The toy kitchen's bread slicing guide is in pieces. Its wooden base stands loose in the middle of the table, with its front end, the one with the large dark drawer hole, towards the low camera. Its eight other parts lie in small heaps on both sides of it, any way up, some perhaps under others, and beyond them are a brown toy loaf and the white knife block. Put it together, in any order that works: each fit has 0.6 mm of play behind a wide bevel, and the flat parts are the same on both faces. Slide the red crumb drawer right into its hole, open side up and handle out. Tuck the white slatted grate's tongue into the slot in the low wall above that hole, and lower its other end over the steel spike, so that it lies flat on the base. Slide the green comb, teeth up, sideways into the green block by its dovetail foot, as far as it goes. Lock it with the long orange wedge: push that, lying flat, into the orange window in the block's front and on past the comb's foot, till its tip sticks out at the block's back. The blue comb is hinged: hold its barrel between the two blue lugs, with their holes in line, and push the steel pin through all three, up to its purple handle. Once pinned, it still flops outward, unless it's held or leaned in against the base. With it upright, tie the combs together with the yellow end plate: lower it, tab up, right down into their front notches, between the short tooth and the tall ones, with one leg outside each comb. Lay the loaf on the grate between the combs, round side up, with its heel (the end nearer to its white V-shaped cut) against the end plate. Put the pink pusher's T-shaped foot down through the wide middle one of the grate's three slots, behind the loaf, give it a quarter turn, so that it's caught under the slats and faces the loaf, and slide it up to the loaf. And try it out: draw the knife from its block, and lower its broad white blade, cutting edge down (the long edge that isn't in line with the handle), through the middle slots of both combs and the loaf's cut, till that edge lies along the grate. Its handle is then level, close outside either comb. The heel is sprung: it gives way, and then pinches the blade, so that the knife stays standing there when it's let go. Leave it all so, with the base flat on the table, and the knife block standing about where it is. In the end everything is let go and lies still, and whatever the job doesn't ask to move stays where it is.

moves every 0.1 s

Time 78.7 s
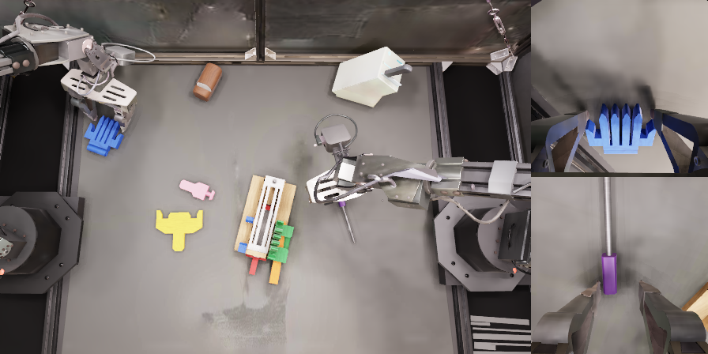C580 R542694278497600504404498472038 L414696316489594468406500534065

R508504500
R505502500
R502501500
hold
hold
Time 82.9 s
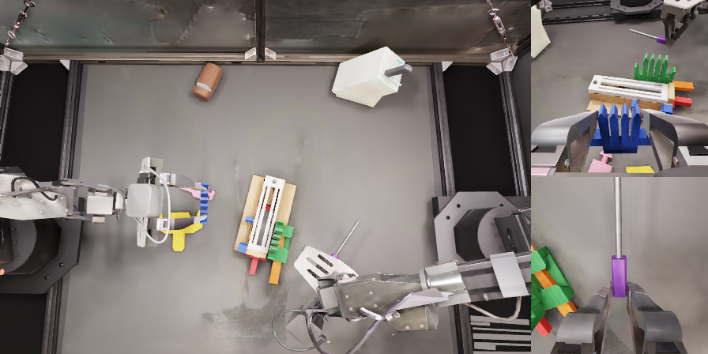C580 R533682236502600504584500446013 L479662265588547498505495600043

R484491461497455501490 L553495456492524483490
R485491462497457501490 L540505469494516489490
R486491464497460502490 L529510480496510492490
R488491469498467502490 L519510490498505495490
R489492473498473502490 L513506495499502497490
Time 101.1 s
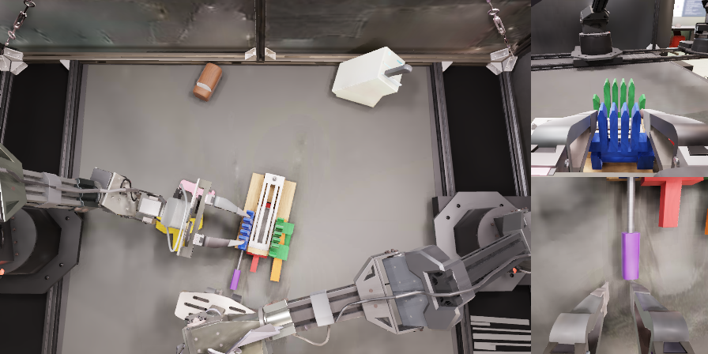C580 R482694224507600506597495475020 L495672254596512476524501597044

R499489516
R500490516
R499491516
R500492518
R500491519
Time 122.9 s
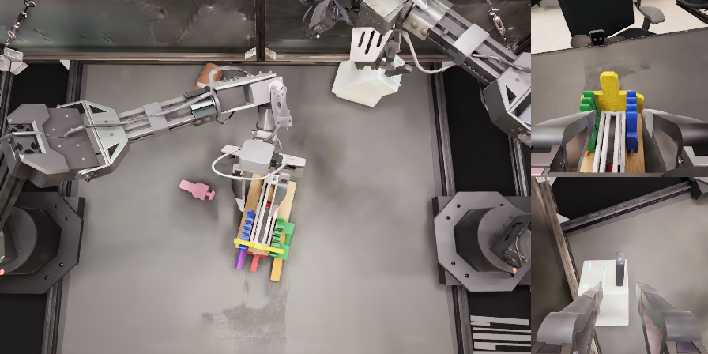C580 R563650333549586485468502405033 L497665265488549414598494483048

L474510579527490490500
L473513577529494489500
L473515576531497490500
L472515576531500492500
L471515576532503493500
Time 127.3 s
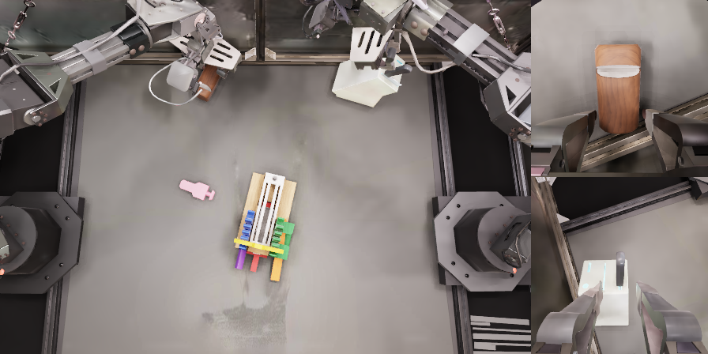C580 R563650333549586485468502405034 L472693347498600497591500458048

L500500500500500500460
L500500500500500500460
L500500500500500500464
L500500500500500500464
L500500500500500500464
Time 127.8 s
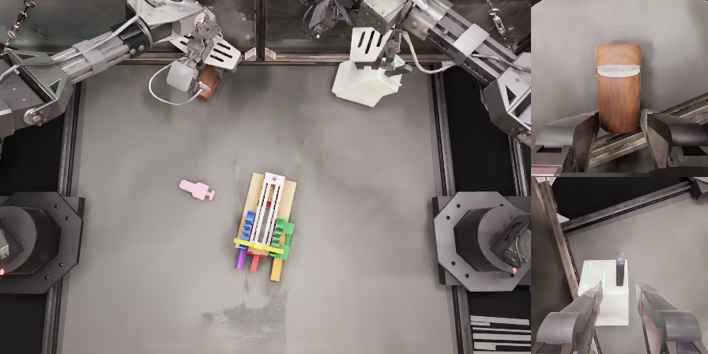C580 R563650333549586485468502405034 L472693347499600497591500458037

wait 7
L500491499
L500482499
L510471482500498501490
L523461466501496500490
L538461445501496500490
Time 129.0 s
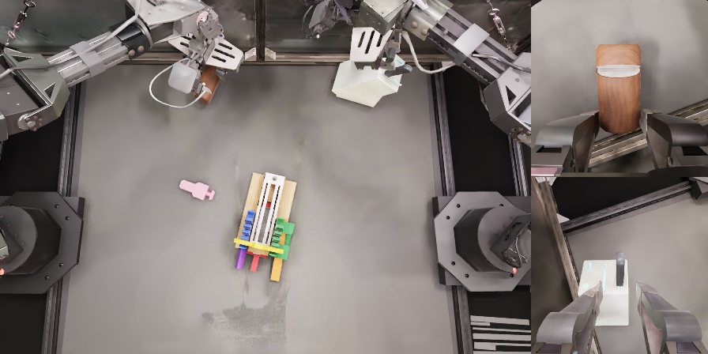C580 R563650333549586485468502405034 L474687341496600495593502463037

L546469429501496500490
L546476423500496500490
L542479423500496500490
L540480424501495500490
L541479425502495499490
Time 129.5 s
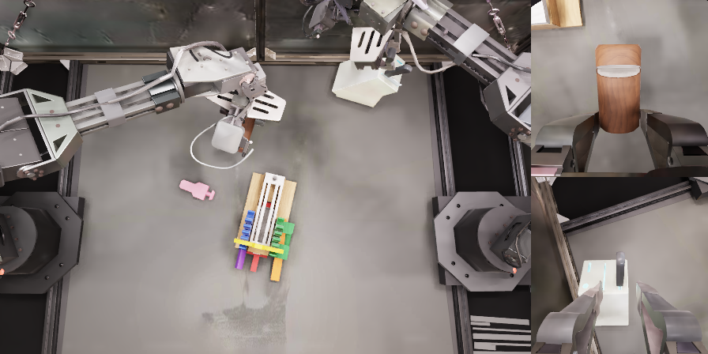C580 R563650333549586485468502405034 L494680310495600495596503471037

L540479429502495497490
L540479433502496496490
L530491447501497496490
L520504457501498497490
L510512473
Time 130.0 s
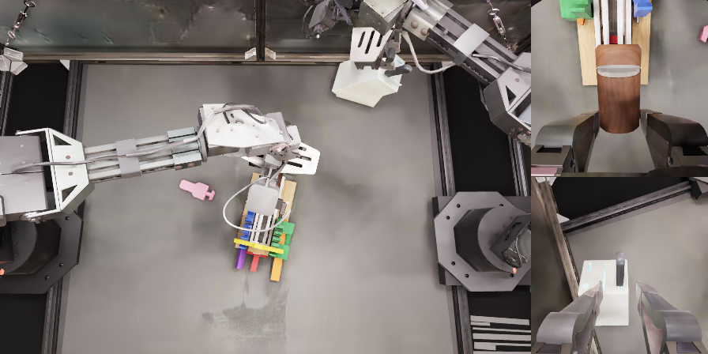C580 R563650333549586485468502405034 L508676286500600497597500476037

L503514484
L499511491
L498507495
L498504495
L498503495
L498503495
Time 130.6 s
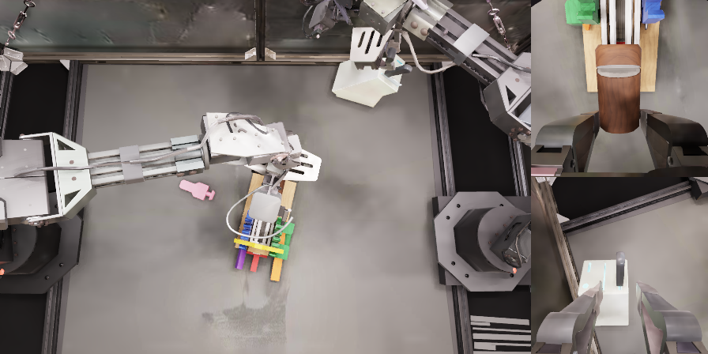C580 R563650333549586485468502405034 L508678285500600497597499477037

L498503495
L499502495
L500500497
hold
hold
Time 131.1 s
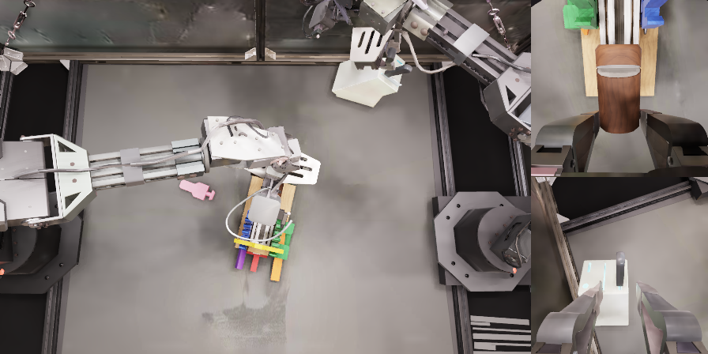C580 R563650333549586485468502405034 L508679283500600497597500477037

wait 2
L499501497
L497502494
L496502487
L495500482
L495497478
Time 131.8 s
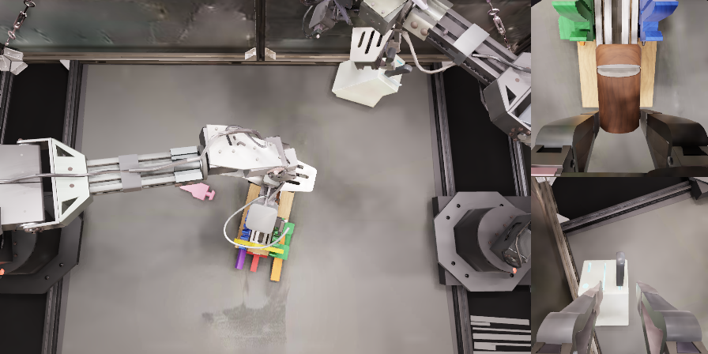C580 R563650333549586485468502405034 L506682279498600497597501478037

L495500475
L495499475
L496498477
L497498481
L499499484
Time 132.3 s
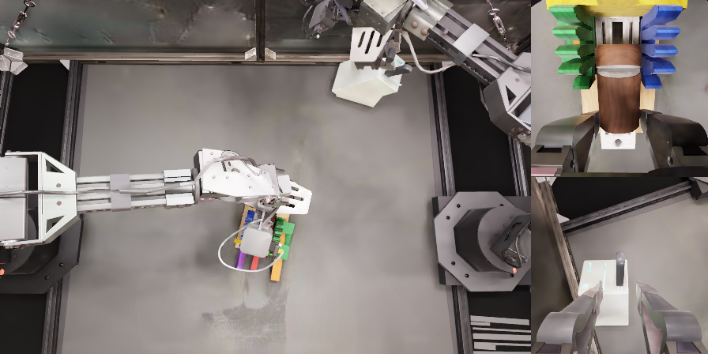C580 R563650333549586485468502405034 L504683270499600497597500477037

L500499489
L500499491
L499500493
L499499493
L499500493
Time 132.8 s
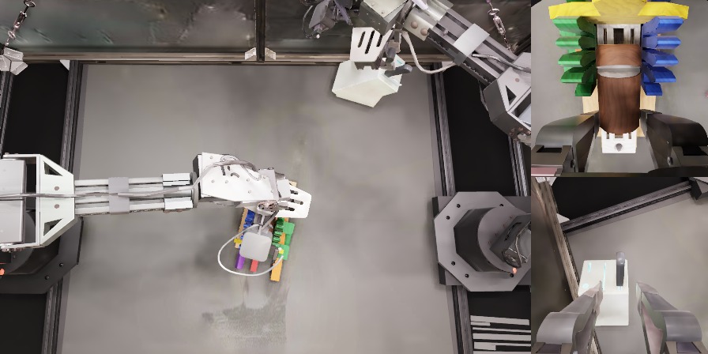C580 R563650333549586485468502405034 L504683269500600497597500478037

L499499494
L500499494
L500500494
L500500495
L500499497
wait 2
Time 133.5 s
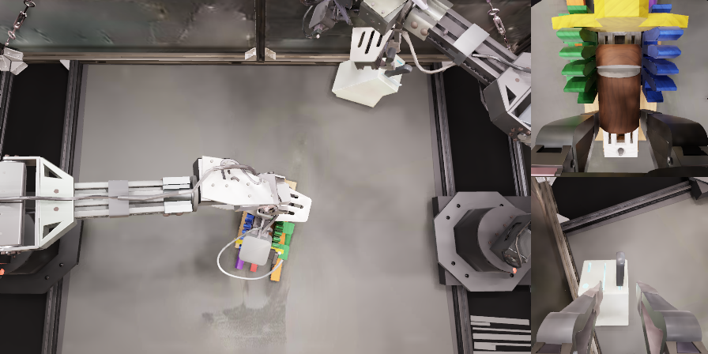C580 R563650333549586485468502405034 L504683268500600497597500477037

hold
R503505499 L500500500500500500514
R507509498 L500501500500500501513
R511515497 L500501500500500500511
R514516496501500501500 L500501503
R514513497 L500497506
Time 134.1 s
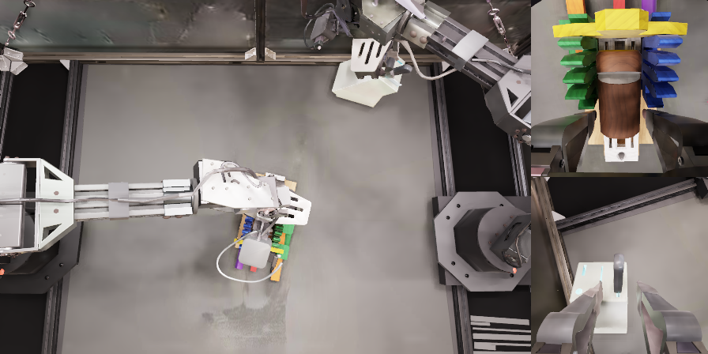C580 R565656332549586486469502405034 L504683266499600496597500476049

R512510498 L501493508
R509505498 L501478515500496500500
R507502499 L503463522500493499500
R506499500 L498460523497477497500
R505497500 L491468522495463496500
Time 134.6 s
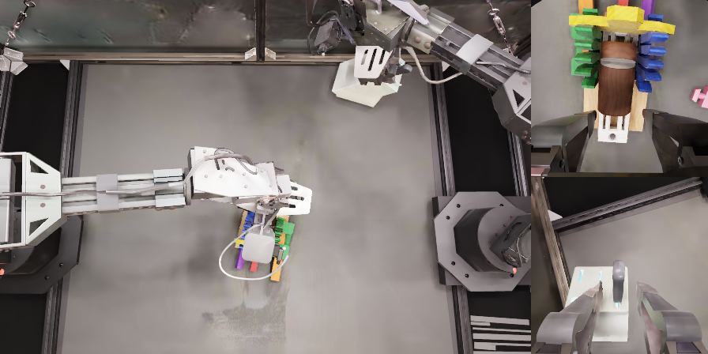C580 R567660332549586486470502405034 L503674269499600493600500493049

R504495500 L486480518493455496500
R504496500 L483492514492454498500
R504496500 L482498511491454499500
R504496500 L482500511491455500500
R503497500 L482501511491455501500
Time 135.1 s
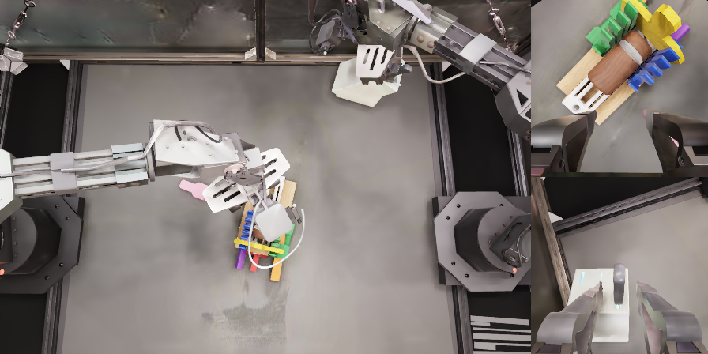C580 R568659332549586486469502405034 L496671271509598483580503559049

R502498500 L482502512490455502500
L483502512490455503500
L483502511489455503500
L483503512489455504500
L483503512489455504500
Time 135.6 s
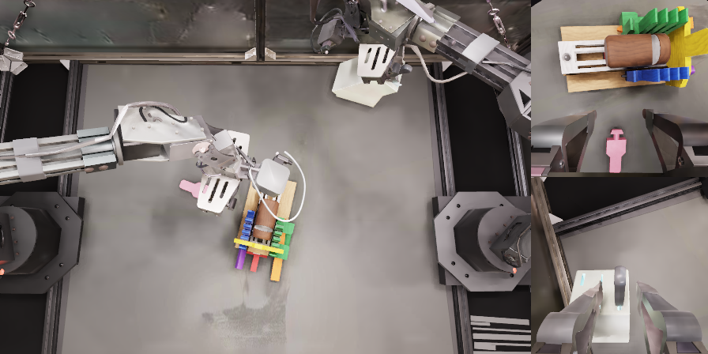C580 R568659332549586486469502405034 L489672272518595475523521595049

L482505512488455505500
L483504512488455505500
L483505511488455505500
L483505511488456506500
L483507512487456506500
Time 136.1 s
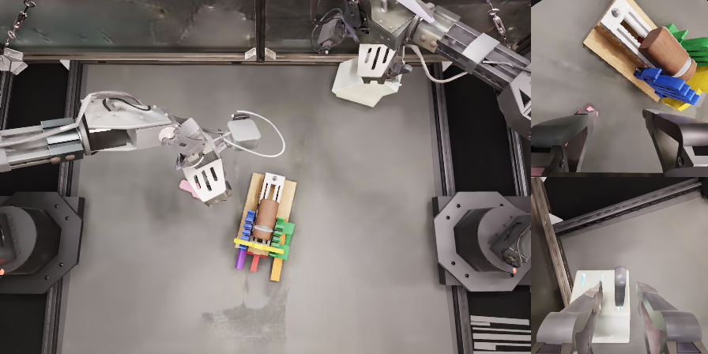C580 R568659332549586486468502405034 L482673274528592472455539581049

L483507512487457507500
L482508512486457507500
L482508511486457507500
L482509511485456507500
L482509511485457508500
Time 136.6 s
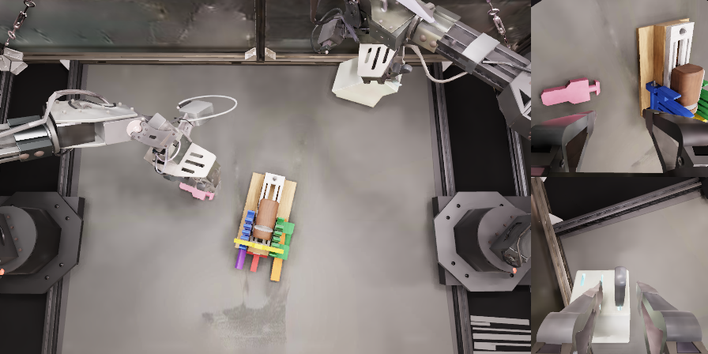C580 R568659332549586486468502405034 L475675276538588472413544523049

L482509511485457508500
L481510511485458508500
L481511511484457508500
L481512511484457508500
L481513511484458508500
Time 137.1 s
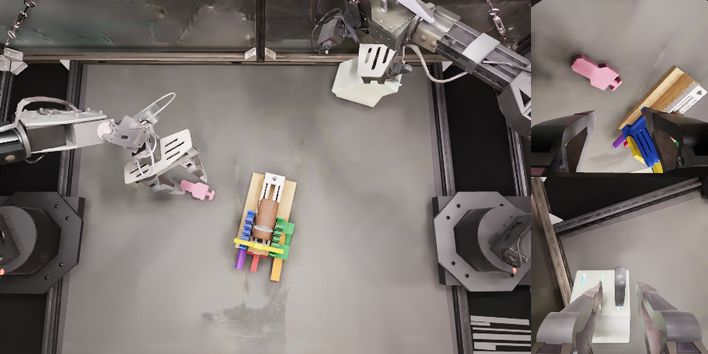C580 R568659332548586486468502405034 L467678279545586477417531454049

L480514510483458508500
L481515510484460508500
L481515509484463507500
L484515507487471506500
L485514507489475506500
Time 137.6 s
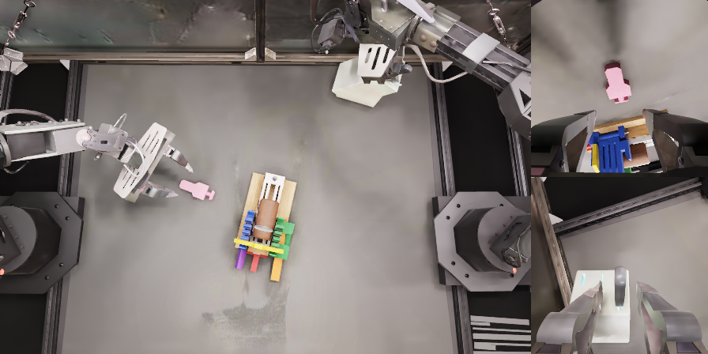C580 R568659332548586486468502405034 L461681281550585482454509412049

L489514506492483505500
L491513505495489505500
L493511505497494504500
L494510504498497503500
L494509504498499503500
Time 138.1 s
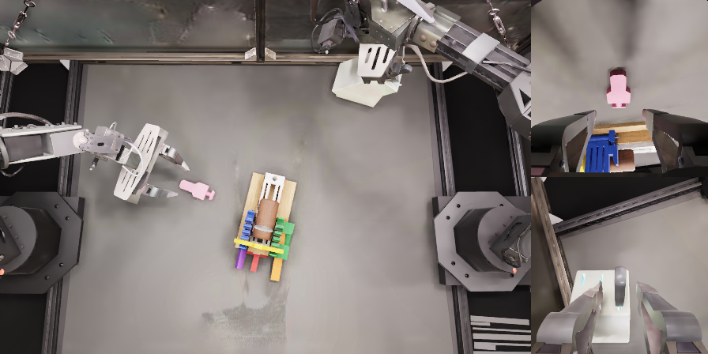C580 R568659332548586486468502405034 L459683281550585484464503407049

L494509504499499503500
L495509504499499503500
L495509504499499503500
L496507503
L498504502
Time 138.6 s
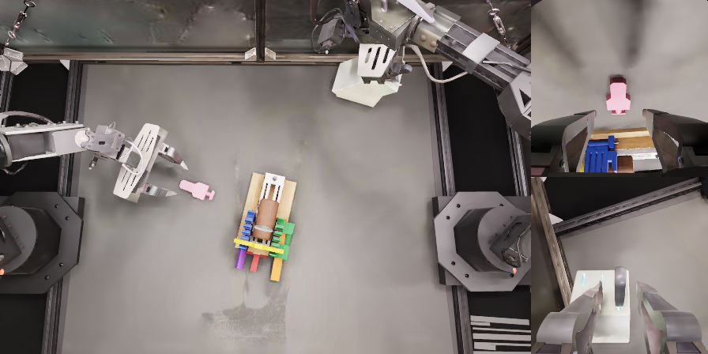C580 R568659332548586486468502405034 L458685282548586483465501406049

L499502501
hold
hold
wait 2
R500500500500500500467 L502505500500500500495
R500500500500501500467 L502511500500500500495
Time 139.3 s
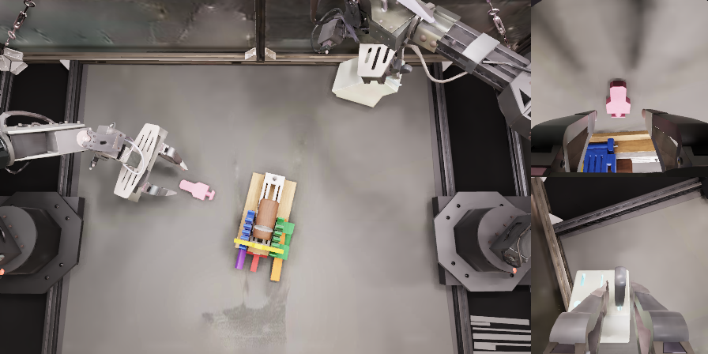C580 R568659332548586486468502405015 L458686282548586483466501406046

R500500500500500500481 L504517499
R500500500500500500492 L504522497
R500500500500500500492 L503521496
R500500500500500500492 L502517495
L501512495
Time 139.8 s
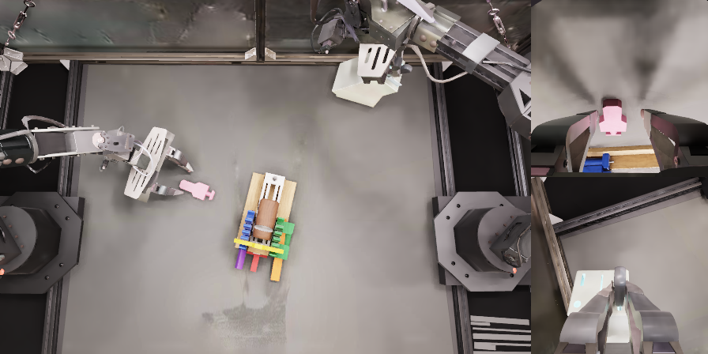C580 R568659332548586486468502405010 L460694283548586484467501406045

L500508494
L500504494
L500502494
L499501495
L499501495
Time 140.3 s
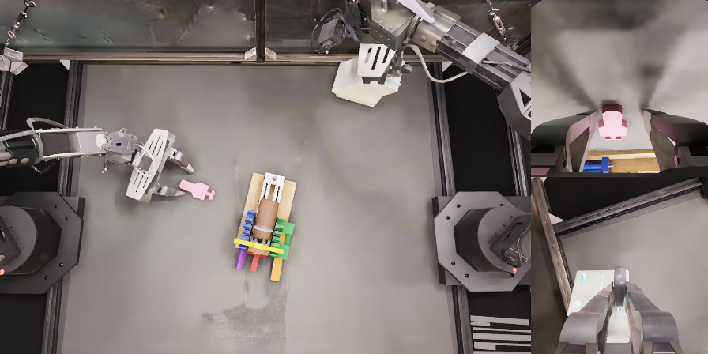C580 R568659332548586486468502405010 L460695283548586484467501406045

L499501495
L499501496
L499501497
hold
hold
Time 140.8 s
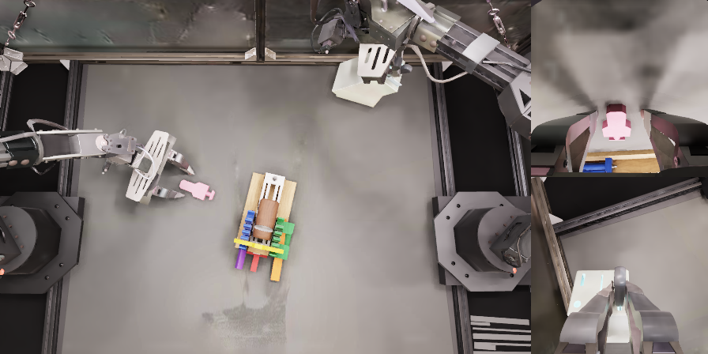C580 R568659332548586486468502405010 L460695282548586484466501406045

L500500500500500500460
L500500500500500500460
L500500499500500500470
L500500499500500500481
L500500500500500499481
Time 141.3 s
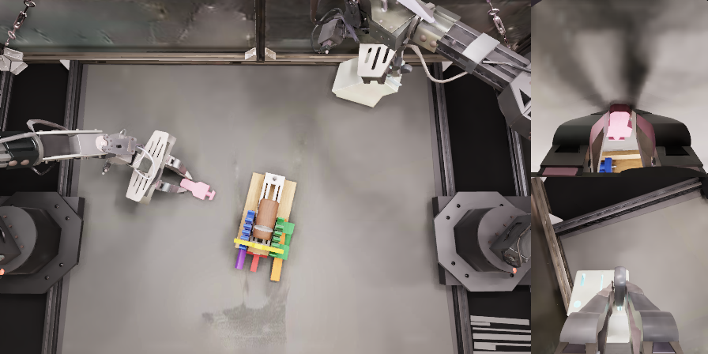C580 R568659332548586486468502405010 L460695282548586484466501406020

L500500500500500499481
hold
hold
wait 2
L500492501
L500484501
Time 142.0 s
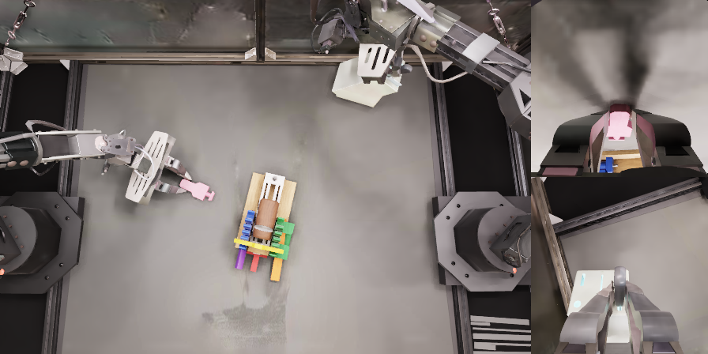C580 R568659332548586486468502405010 L459695281548586484466501406020

L504467501509507498490
L510452502519515495490
L518451502528524492490
L523456502534529490490
L526464504536530490490
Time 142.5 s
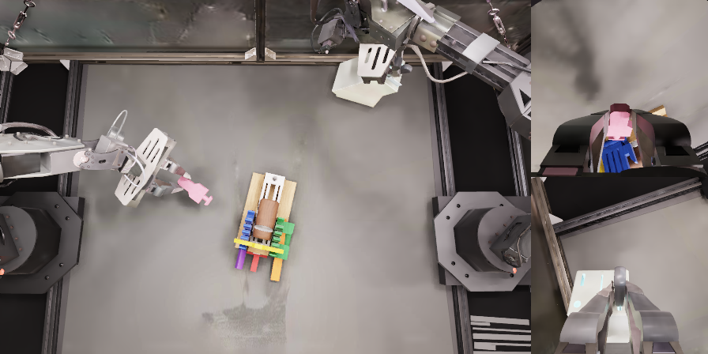C580 R568659332548586486468502405010 L463679281551586497443531424020

L529466504537530490490
L530468504537531490490
L532468504537531490490
L532469504537531490490
L534468503537531489490
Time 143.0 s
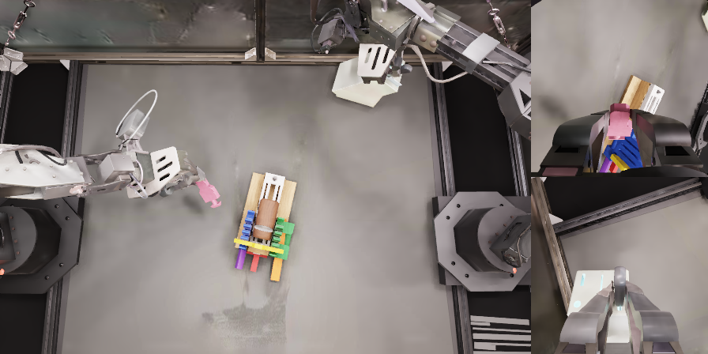C580 R568659332548586486468502405010 L473669281562577516425564483020

L535468502537532489490
L536468501537532489490
L536471500536532490490
L537472499535533490490
L538473498535534490490
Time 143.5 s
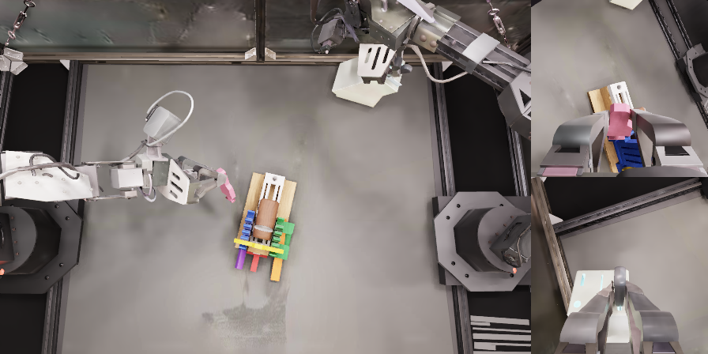C580 R568659332548586486468502405010 L486660280579559518441562552020

L538474497534534491490
L537477499533535492490
L537479501532535492490
L535483501531536493490
L535485500531537494490
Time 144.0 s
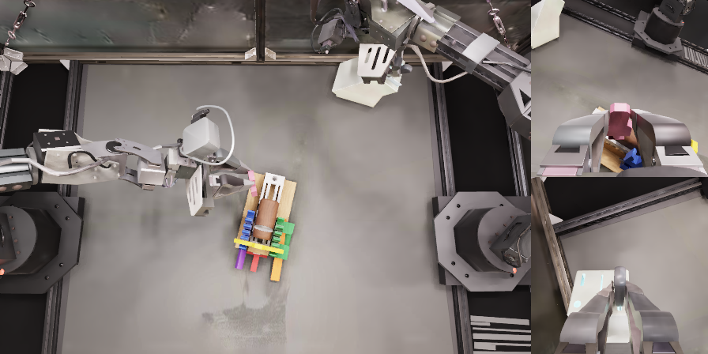C580 R568659332548586486468502405010 L500655278588548497487529595020

L532499499529535496490
L530510498526533498490
L520519497517522499490
L512523497509512498490
L507515499504504498490
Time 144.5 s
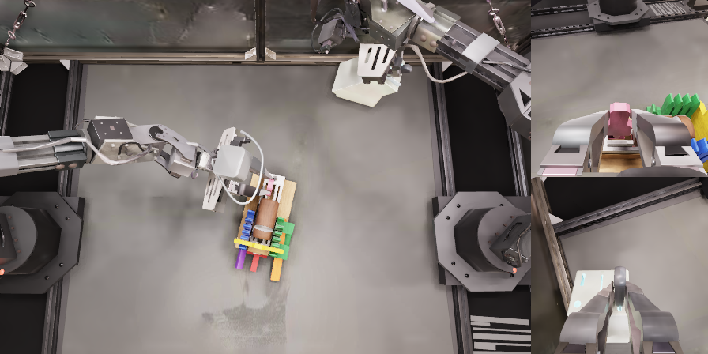C580 R568659332548586486468502405010 L507665275583552479524501597020

L506507500
L504500499
L503497500
L503495499
L503494499
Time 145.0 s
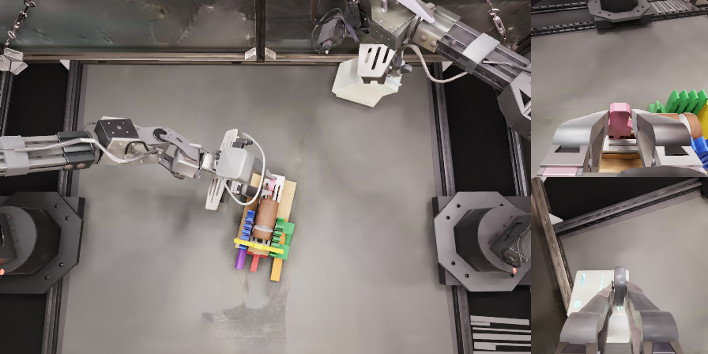C580 R568659332548586486468502405010 L508667275583552480523500597020

L502495499
L502495499
L502495498
L502495498
L502495499
L502496500
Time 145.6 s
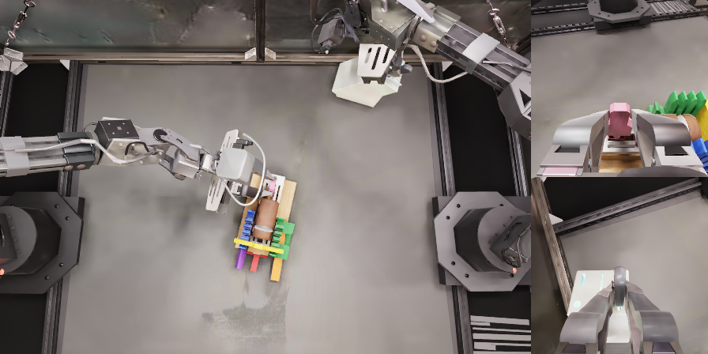C580 R568659332548586486468502405010 L508666275584551480523500597020

L501496500
L501496501
L501497501
L501497501
L501498501
L501498501
L501498501
L501498501
L501498501
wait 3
L499501500
L499502501
L497503501
L496505501
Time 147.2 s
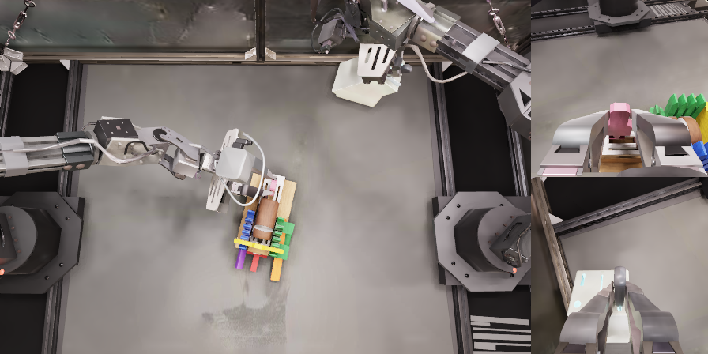C580 R568659332548586486468502405010 L508665275584550480524499597020

L495507501
L495510500
L494514500
L494517500
L494521500498500503490
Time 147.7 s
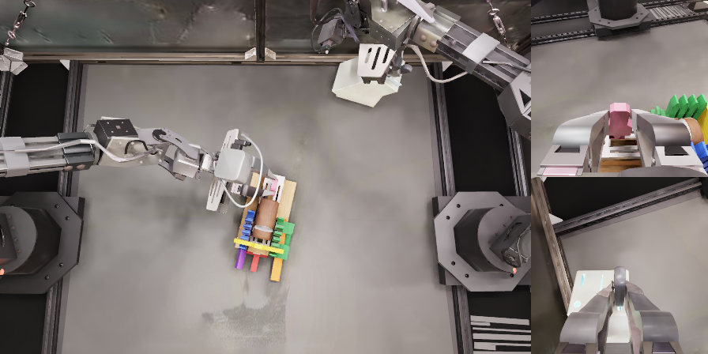C580 R568659332548586486468502405010 L509666275585548480524498597020

L494524500497499503490
L494522501498499503490
L495519501498499503490
L495517500498500503490
L495516500498500504490
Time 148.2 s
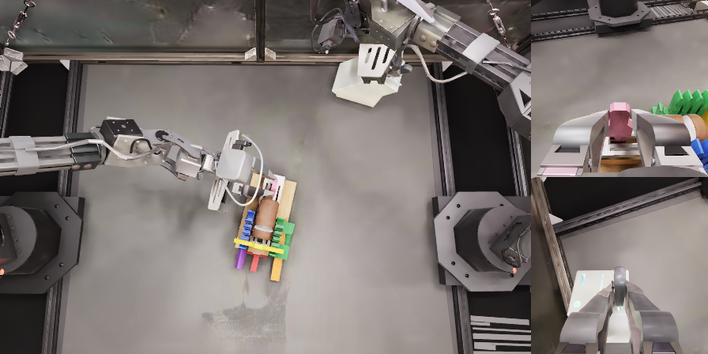C580 R568659332548586486468502405010 L509669275585548479524499597020

L496514500499500503490
L497512500499499503490
L498510500
L498511500
L498510500
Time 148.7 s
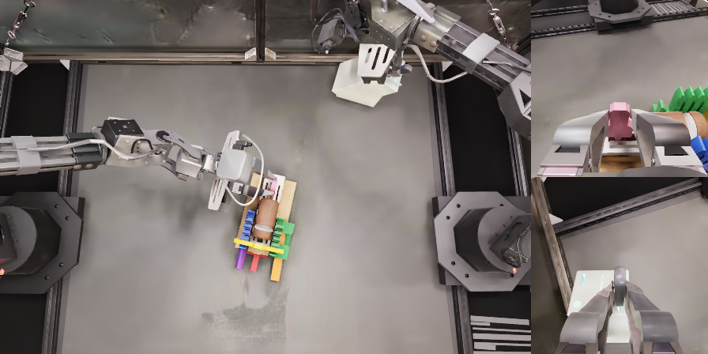C580 R568659332548586486468502405010 L509669275585549480524499597020

L498509500
L498509500
L498509500
L498508500
L499505500
L499503500
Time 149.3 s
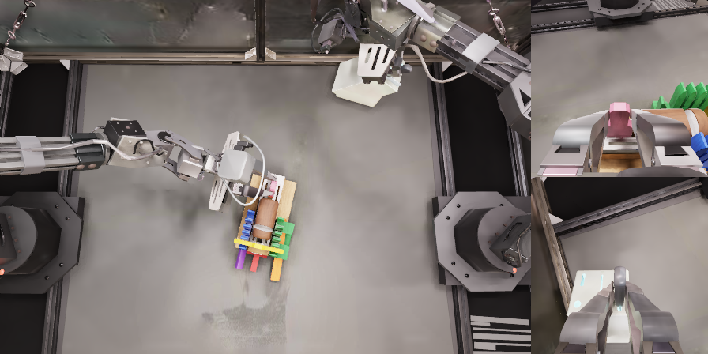C580 R568659332548586486468502405010 L509671275584550480523500597019

L499502500
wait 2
L500501500500500500514
L500500500500500500513
L500500500500500500511
hold
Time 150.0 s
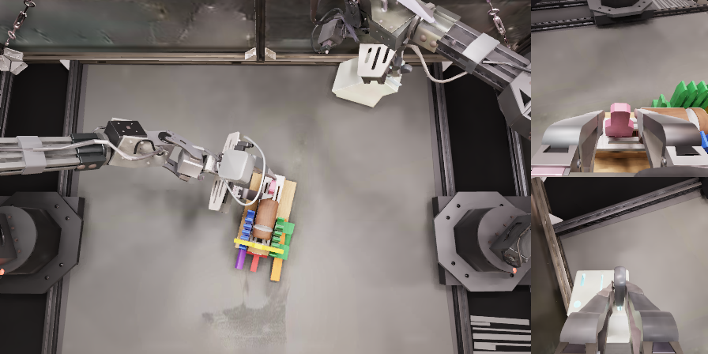C580 R568659332548586486468502405010 L509672275584551480523500597031

L500495500
L500492500
L502479501500498500500
L504464502501496499500
L505457502502483500500
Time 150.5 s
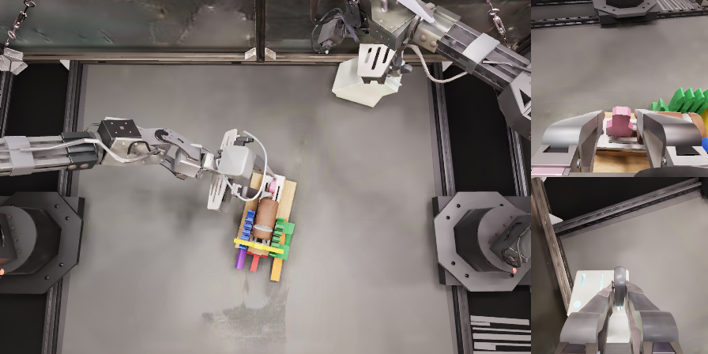C580 R568659332548586486468502405010 L508667277584553484517503599031

L505459501502472502500
L503471498499465506500
L498486497495463509500
L497493500492463512500
L499493501489462514500
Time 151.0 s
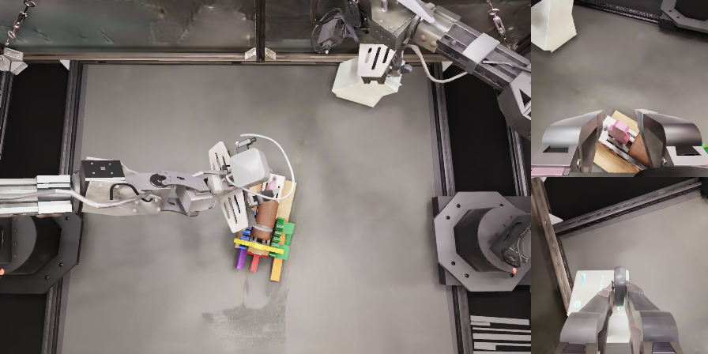C580 R568659332548586486468502405010 L509660278573564524463508593031

L501494500485463516500
L501499499483464517500
L501501498480466518500
L501501497479468518500
L501502497476470519500
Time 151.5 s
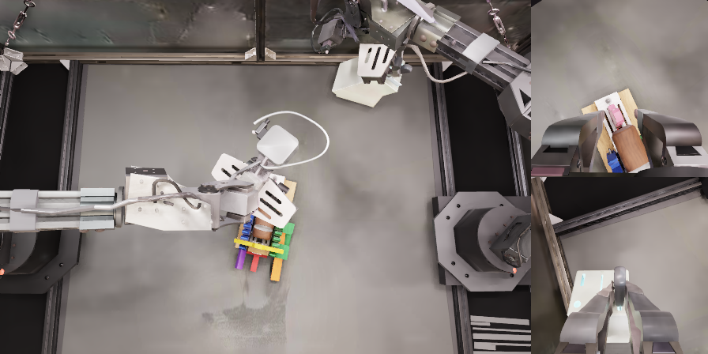C580 R568659332548586486468502405010 L508662278535589530419512557031

L501503497475472519500
L500509502475476519500
L501512502476479518500
L501517501482486513500
L502520500488491508500
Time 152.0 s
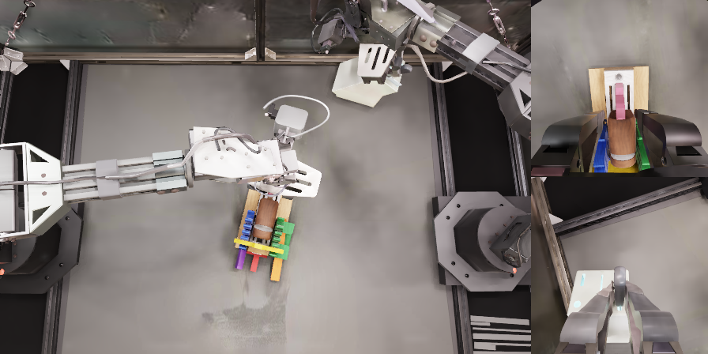C580 R568659332548586486468502405010 L507671277503600503403502525031

L503515500494496503500
L503509500
L503501502
L503498502
L501497502
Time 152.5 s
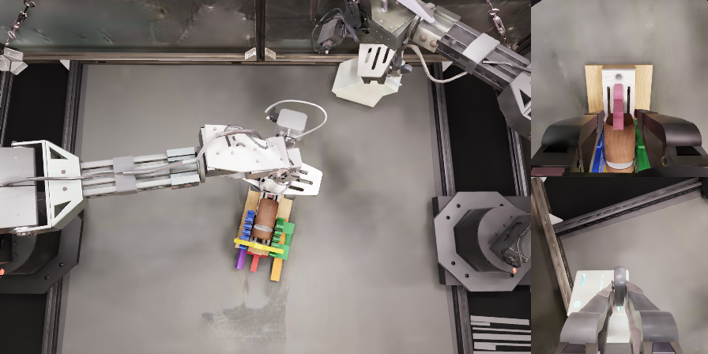C580 R568659332548586486468502405010 L507675277500600499403501523031

L501496502
L501495502
L501495502
L501496502
L501496502
L501496502
L501496501
L501496501
L502496501
L501497501
L501497501
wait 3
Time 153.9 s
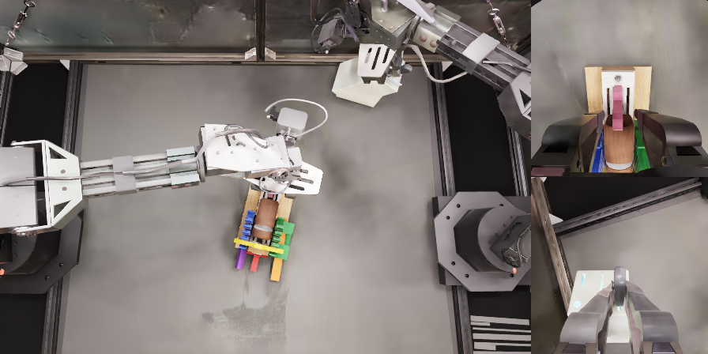C580 R568659332548586486468502405009 L508675277501600499403501523031

hold
hold
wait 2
L500500500500500500469
L500500500500500500469
L500500500500500500482
